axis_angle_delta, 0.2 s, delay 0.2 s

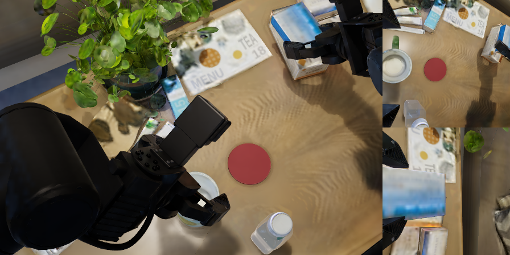R 503 -390 105, 64 -1 -77, -1 -100 1, 74. L 326 -35 224, 14 -48 -87, -96 -27 -1, 108. Camera 161 68 882, 33 -18 -92, -48 -88 0

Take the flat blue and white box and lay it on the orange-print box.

right position: 1.7 -2.5 -1.2; rotation: 0.05 -0.01 -1.00 9.4; gripper: 6.6
left position: 0.0 0.0 0.0; gripper: 10.8
